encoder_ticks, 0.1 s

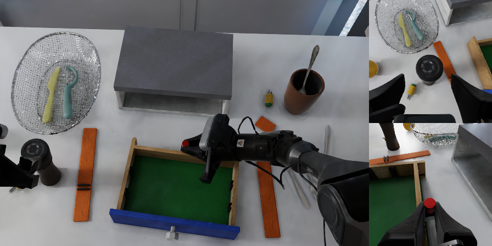R joints 19 122 -64 -83 -48 43, 387 -14 62, 24 82 -51, 96 -28 0, 14. L joints 20 69 -41 -40 42 61, 297 315 178, 61 -20 -77, -31 -95 0, 71. Camera 5 7 861, 49 -1 -87, 2 -100 3
2267,3439,1324,1099,1496,2535,14,2272,2834,1582,1590,2523,2744,71

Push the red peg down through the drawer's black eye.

2261,3458,1331,1120,1480,2506,0,2272,2834,1582,1590,2523,2744,72
